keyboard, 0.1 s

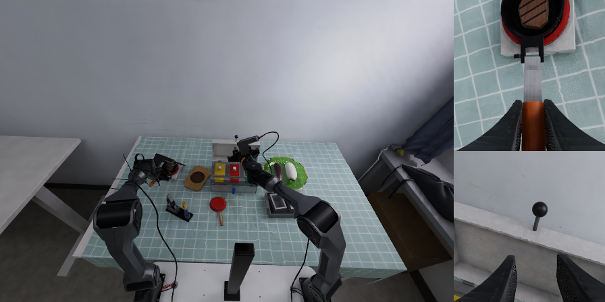R 76 611 617, -17 34 93, 96 -17 24, 33. L -325 744 543, -10 89 44, 94 24 -25, 17. Camera 865, 2 71 70, 100 -2 0

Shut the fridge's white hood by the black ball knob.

R> a2 f2 w9 L> a2 f1 k1 l1 x15
